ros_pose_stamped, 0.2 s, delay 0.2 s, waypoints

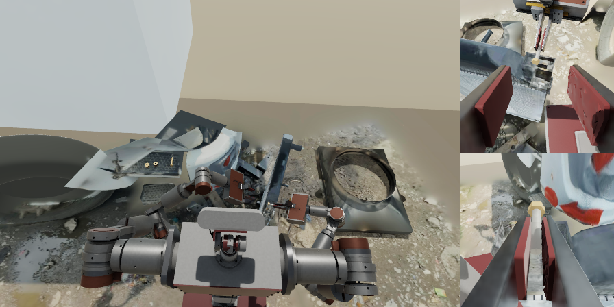R 358 -242 113, 24 88 -40, 96 -27 -1, 7. L 366 -99 224, -1 -78 -63, -100 2 0, 40. Camera -141 11 1361, 55 0 -84, 5 -100 3
right_pose: {position: {x: 0.3576, y: -0.2415, z: 0.1125}, orientation: {x: -0.670, y: -0.502, z: -0.433, w: 0.334}}
right_gripper: {position: 0.0068}
left_pose: {position: {x: 0.3659, y: -0.0991, z: 0.2237}, orientation: {x: 0.633, y: -0.643, z: 0.301, w: 0.307}}
left_gripper: {position: 0.0399}

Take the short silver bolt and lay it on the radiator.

right_pose: {position: {x: 0.3578, y: -0.2429, z: 0.1101}, orientation: {x: -0.670, y: -0.503, z: -0.432, w: 0.334}}
right_gripper: {position: 0.0000}
left_pose: {position: {x: 0.3657, y: -0.0984, z: 0.2226}, orientation: {x: 0.633, y: -0.642, z: 0.300, w: 0.312}}
left_gripper: {position: 0.0403}
